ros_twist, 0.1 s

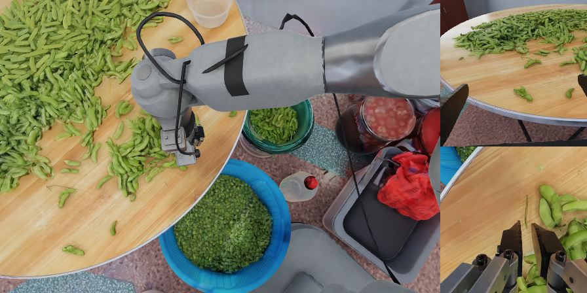R 520 -69 801, -10 7 -99, 56 83 0, 14. L 418 351 906, 93 -21 -29, -22 -98 0, 100. Camera 356 -15 1517, 16 -16 -97, -70 -71 1

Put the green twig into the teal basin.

right_twist: {linear: {x: 0.007, y: 0.008, z: -0.002}, angular: {x: 0.00, y: 0.00, z: 0.00}}
right_gripper: {position: 0.016}
left_twist: {linear: {x: 0.000, y: 0.000, z: 0.000}, angular: {x: 0.00, y: 0.00, z: 0.00}}
left_gripper: {position: 0.100}
